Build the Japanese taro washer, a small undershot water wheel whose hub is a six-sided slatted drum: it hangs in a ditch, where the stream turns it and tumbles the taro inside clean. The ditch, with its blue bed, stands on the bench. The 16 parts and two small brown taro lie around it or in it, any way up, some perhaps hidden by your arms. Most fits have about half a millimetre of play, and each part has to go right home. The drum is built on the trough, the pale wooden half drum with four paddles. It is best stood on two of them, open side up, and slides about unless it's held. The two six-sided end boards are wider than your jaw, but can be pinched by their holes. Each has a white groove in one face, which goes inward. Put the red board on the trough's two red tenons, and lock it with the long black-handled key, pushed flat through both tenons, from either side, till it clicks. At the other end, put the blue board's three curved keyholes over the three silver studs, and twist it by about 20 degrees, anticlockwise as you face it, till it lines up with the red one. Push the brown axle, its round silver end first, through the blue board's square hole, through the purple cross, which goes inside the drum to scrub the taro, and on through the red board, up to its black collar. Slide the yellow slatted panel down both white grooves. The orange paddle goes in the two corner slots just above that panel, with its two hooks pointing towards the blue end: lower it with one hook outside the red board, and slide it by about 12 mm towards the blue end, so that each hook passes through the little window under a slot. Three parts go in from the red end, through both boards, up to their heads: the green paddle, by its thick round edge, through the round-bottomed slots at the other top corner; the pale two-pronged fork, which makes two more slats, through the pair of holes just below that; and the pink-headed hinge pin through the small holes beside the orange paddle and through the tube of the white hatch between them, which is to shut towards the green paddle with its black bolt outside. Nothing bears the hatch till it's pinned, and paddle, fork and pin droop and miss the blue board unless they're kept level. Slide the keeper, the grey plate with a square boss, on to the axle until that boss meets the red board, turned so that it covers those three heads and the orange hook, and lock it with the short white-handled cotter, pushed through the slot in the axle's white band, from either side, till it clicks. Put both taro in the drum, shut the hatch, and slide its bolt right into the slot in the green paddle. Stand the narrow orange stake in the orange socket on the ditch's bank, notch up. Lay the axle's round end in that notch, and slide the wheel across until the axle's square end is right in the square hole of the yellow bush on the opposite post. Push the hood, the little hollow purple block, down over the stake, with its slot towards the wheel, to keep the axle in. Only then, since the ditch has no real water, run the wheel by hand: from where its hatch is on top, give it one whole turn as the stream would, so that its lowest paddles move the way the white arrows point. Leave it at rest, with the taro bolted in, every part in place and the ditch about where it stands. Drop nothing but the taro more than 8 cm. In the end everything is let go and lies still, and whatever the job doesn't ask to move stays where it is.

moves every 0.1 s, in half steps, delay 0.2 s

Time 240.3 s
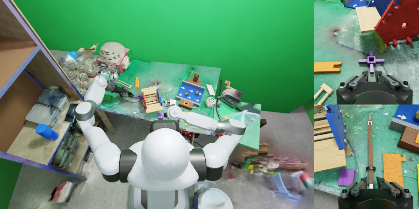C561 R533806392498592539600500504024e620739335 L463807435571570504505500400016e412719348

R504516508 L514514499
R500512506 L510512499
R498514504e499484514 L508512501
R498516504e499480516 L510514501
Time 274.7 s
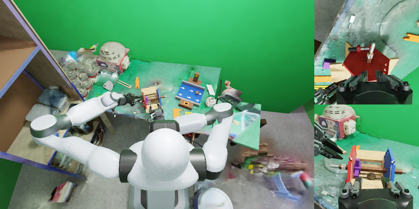C561 R506780403480552583595491528056e610723353 L480777411551572546457475587019e382688317

R560474500490486501500
R560478502492486499500
R564482504492484497500
R575484507490486497500
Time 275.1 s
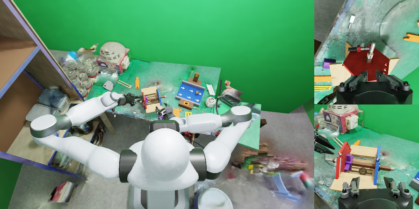C561 R516778401472558577592493538059e625715344 L480777411551572546457475587019e382688317

R546488505494492498500e548474443
R547496515498492496500e537486448
R553506519498486494500
R576508533497488490500
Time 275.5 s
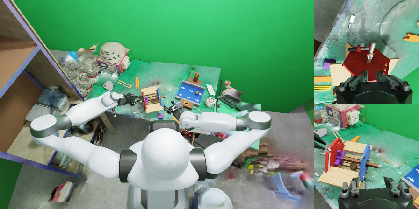C561 R527776402465563569587495550059e640705330 L480777411551572546457475587019e382688317

R547506521498494494500
R546510527500496494500
R548520529499490492500
R569524544501492490500
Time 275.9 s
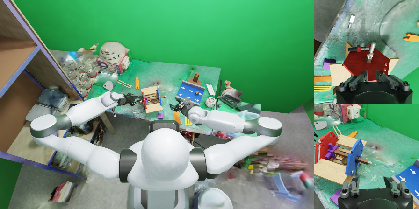C561 R537778406462566565582492556059e645702321 L480777411551572546457475587019e382688317

R544516527502494494500
R546516527500496494500
R550520531498494494500
R569524544498496494500
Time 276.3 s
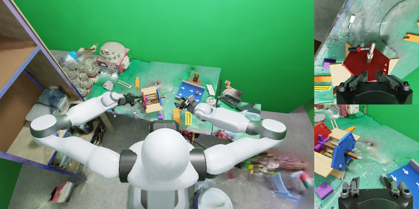C561 R547782412461567563578488561059e647700317 L480777411551572546457475587019e382688317

R544516529
R546514529498498498500
R548518531496494500500
R571522544496498498500
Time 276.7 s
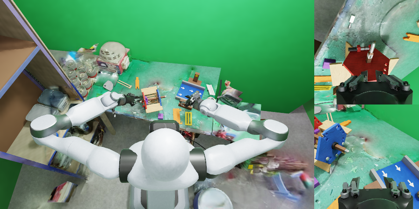C561 R556786418460569560575487565059e647699316 L480777411551572546457475587019e382688317

R548514529
R546512529496500500500
R548518531494496502500
R567520544494498500500
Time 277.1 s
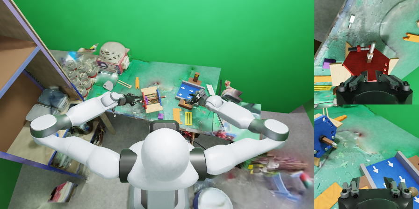C561 R565789423459571557574489566059e647699316 L480777411551572546457475587019e382688317

R544514527
R544512529498500498500
R548518531494496500500
R565522542494498500500
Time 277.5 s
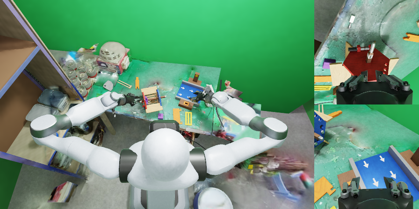C561 R575793429457573554573492568059e647699318 L480777411551572546457475587019e382688317

R546514531
R542514525496500500500
R538516524494496502500
R546516529
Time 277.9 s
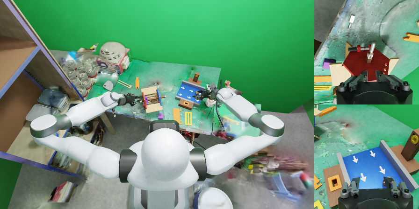C561 R584796435455574549571496571059e645699322 L480777411551572546457475587019e382688317

R537514522496500498500e491514515
R527512514
R515504513
R511504511
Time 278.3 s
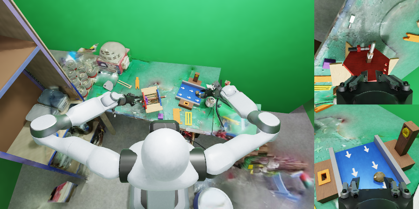C561 R592799439454576547570498571059e643701325 L480777411551572546457475587019e382688317

R509504509498498500500
R511504509
R515504511
R512506507498500500500
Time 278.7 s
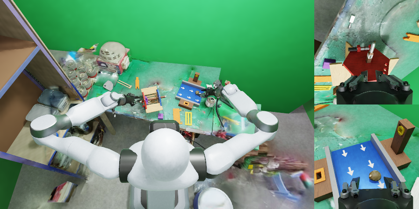C561 R594800441454576546570499572059e642702327 L480777411551572546457475587019e382688317

R512508507
R508504505
R504502502
hold
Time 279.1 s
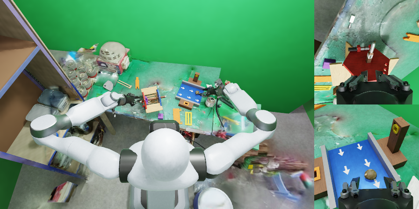C561 R597800443454576545570500572059e641702329 L480777411551572546457475587019e382688317

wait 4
R488514505500498502500
R483522509
R484520505
R493514508498500500500
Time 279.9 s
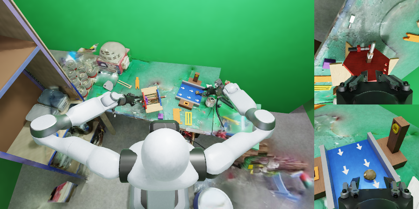C561 R595803443453576545569500573059e640703330 L480777411551572546457475587019e382688317

R495514510
R491514509
R494514506
R494512506
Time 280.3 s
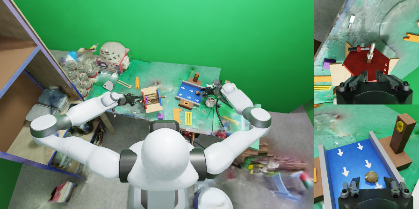C561 R593805445453576544569501573059e638705333 L480777411551572546457475587019e382688317

R494512506
R494510506
R496508506
R500504504502500502460
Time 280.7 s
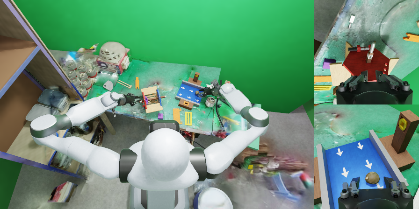C561 R592808446453577544568501573059e636706335 L480777411551572546457475587019e382688317

R502500502500500500460
R502500500500500500469
R500498502500500500484
R500498502500500500484
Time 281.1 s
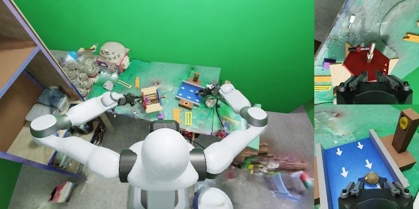C561 R591809446452576544568501573035e636707335 L480777411551572546457475587019e382688317

R500498502500500500484
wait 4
R500480500
R500464500
R500454502
R500456500
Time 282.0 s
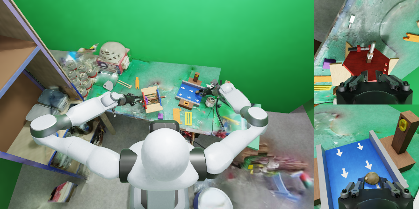C561 R592805446453576544568501573035e636706335 L480777411551572546457475587019e382688317

R498472500
R498490500
hold
hold
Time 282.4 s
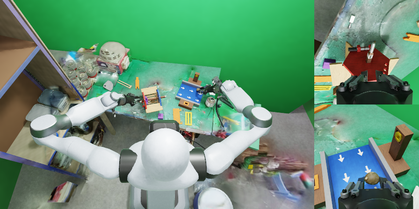C561 R591800446452576544568501573035e638703333 L480777411551572546457475587019e382688317

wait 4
R488486495504502502490
R473472490506504502490
R447450481510506503490
R424434477516506505490
R414426469516504505490
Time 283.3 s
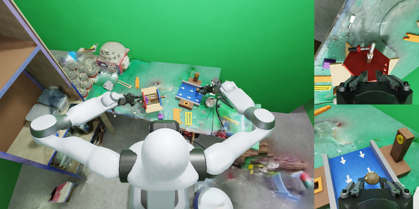C561 R588795445454574549571498570035e641701328 L480777411551572546457475587019e382688317

R412424467516504505490
R408424468516506505490
R408430464516506505490
R414444467514504505490
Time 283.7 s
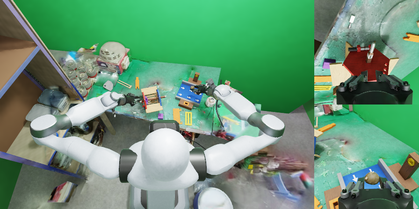C561 R574782441456567559575492566035e645699321 L480777411551572546457475587019e382688317

R424458471510506505490
R432468472508508505490e500516498
R430472470508506505490e496520502
R428478470506508506490
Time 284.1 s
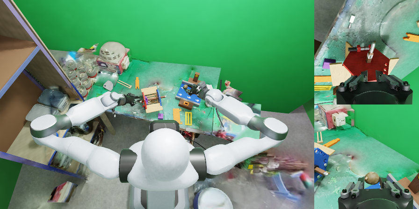C561 R558770435458559569580487559035e646700318 L480777411551572546457475587019e382688317

R424480471506508506490
R422482469506508506490
R424486469504510506490
R424486469504508506490
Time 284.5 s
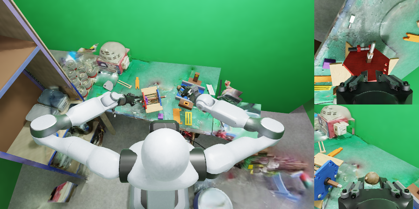C561 R547766431462554575584487553035e645703321 L480777411551572546457475587019e382688317

R424490469502508506490
R424496471502510506490
R422496471502510504490e453548553
R424500469498510504490e447554553
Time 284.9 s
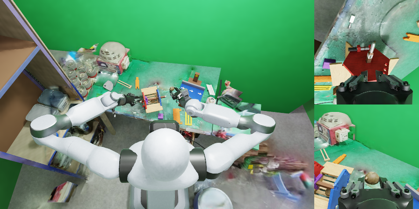C561 R531763425468550580589488544035e638709331 L480777411551572546457475587019e382688317

R426502469498512504490
R426502471498512504490
R424506469498510504490
R428506472498510504490
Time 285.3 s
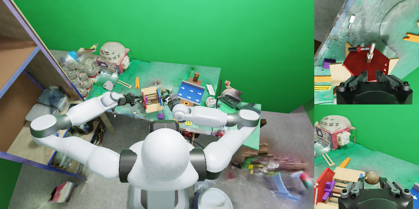C561 R517763420474550583593490535035e626718342 L480777411551572546457475587019e382688317

R447508479498508502490
R463518488498506502490e453536517
R471530490498506500490e458538509
R481552491
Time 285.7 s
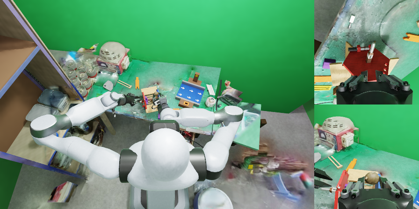C561 R506764416478550584595491529035e614726350 L480777411551572546457475587019e382688317

R492564497
R502550498
R500542498
R498540498
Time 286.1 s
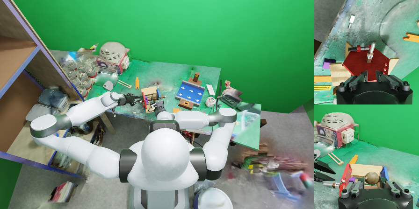C561 R504774415480550584596491528035e610731350 L480777411551572546457475587019e382688317

R500538496
R500530498e497522488
R498530498e497524486
R500532498
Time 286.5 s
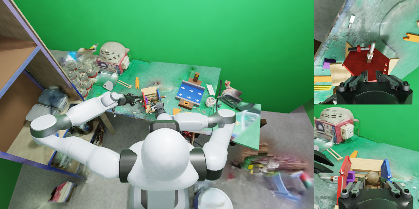C561 R504779415480550584596491528035e609734348 L480777411551572546457475587019e382688317

R498522498
R498520498
R498520498
R498520498
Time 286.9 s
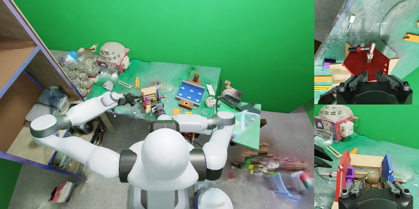C561 R504784415480550584596491528035e609736347 L480777411551572546457475587019e382688317

R498520496
R498520496
R498514498
R498508498
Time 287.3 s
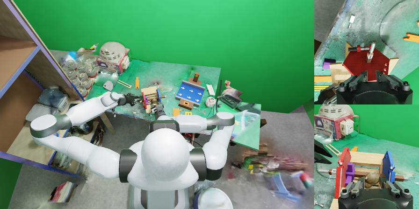C561 R504787415480550584596491528035e609737346 L480777411551572546457475587019e382688317

R498504498e498510494
R498504498e498510494
R498504498
hold
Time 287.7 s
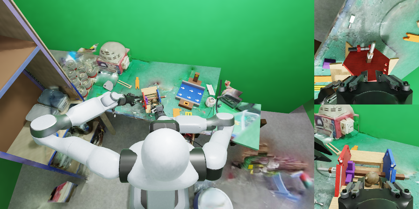C561 R504787415480551584596491528035e609738346 L480777411551572546457475587019e382688317

hold
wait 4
R500500500500500500514 L501502488498496494506
R500500500500500500506 L503502478495492488506
L505504458491490479505
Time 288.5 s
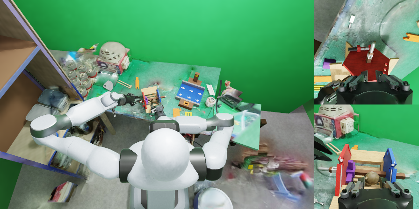C561 R504788415480551584596491528036e609739345 L480777411552572547456475586021e381689315

L509504447488486473500
L506508441486484471500
L510508439486484469500
R503490486 L506510443486484469500
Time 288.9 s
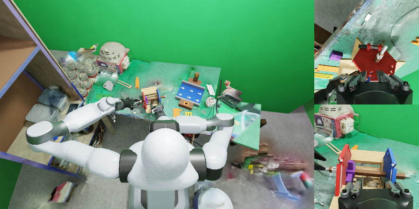C561 R504788415480551584596491528041e609739345 L481777403559566547446488583025e379691308

R508482473 L507512445484484469500
R511472455 L507512451484484469500
R514468443 L509512453486484471500
R521476449498500502478e526512470 L509514455486484471500
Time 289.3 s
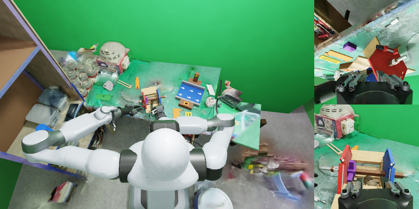C561 R505785411480550584596491528041e610739344 L482778393567556549436510576025e376693298

R530488460496502500478e530512466 L509516459484484469500
R552498471494508500485 L508516465484486473500
R562500474492510503500 L508516471486486475500
R557504480494510502500 L507510480491490481500
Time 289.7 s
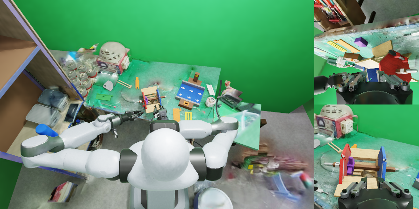C561 R511781402482552583596492526020e616740339 L484780385573544552432534565025e376695294

R555502481494510502500e540498459 L507512478491492483500
R565506478492510503500e545496451 L507510484491490481500
R573506475492512503500 L507516482489490481500
R569512476492512503500 L509514481491490481500
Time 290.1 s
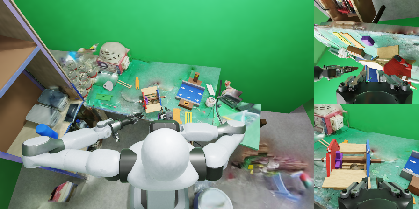C561 R522782398486555582598494520020e623739333 L485780382574537556433547558025e376696294

R567516476492512503500 L509512481491490481500
R569518476492512503500 L509514481489490481500e502520504
R565524476492510503500 L507514484489490479500e502522504
R563530478492510503500e537484446 L507512484491490479500
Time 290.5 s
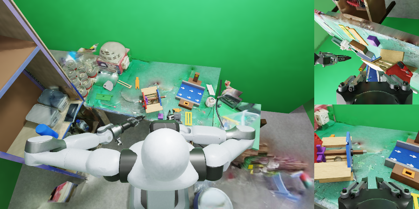C561 R538785393493560580599497511020e633734322 L487783378575530560437561548025e376699296

R565534478492510501500e533484446 L507512484491490481500
R563536478492510501500 L507512484491490481500
R561538478492510503500 L507514484491490481500
R561540478492512503500 L507514484489490481500
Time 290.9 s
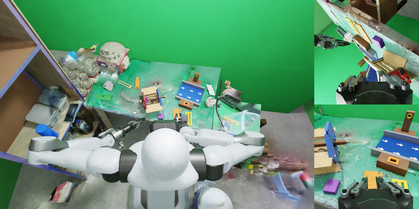C561 R551792389497564577600499504020e640730313 L488783376573522564444573539025e377703298

R563542480492512501500 L509512487489490479500
R561544478492510501500 L507512492491490477500
R557540480494510500500 L508512494491490481500e506536498
R547534483494508500500 L506512502489488479500e507542492
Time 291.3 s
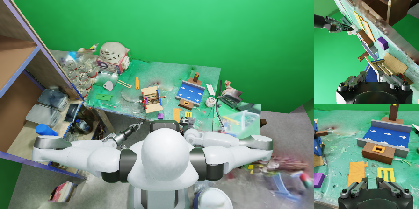C561 R561799386501568574600501498020e645725307 L489785374571516568453583530025e378707301

R541530483494506500500 L506508508486484471500
R527518490 L507510516488484469500
R512508495 L507510522488484469500
L504510532488484471500
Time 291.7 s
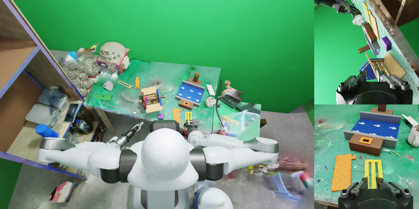C561 R570805383505570571600501493020e647721302 L490787375566508575470594517025e380716302

L506506530488486475500e514544493
L503504522493492482500e509532485
L501504520493492484500
L499504520493492486500
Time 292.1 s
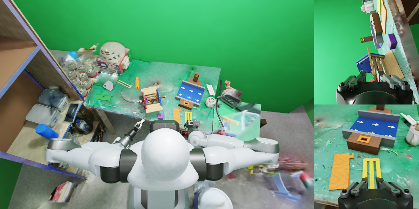C561 R570805383504570571600501493020e648721302 L490788381559503580484598508025e383724303

L505500516495494486500
L503502516495494488500
L503502512497496492500
L503502512497496492500e505520486
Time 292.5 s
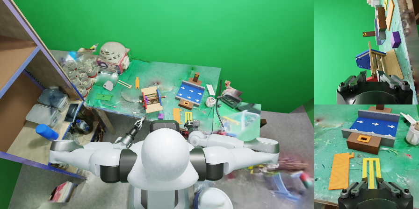C561 R570805382505570571600501493020e648720302 L490788385555501584495600502025e385728302

L501504514495494488500e507524484
L501502510495494490500
L500500504
hold
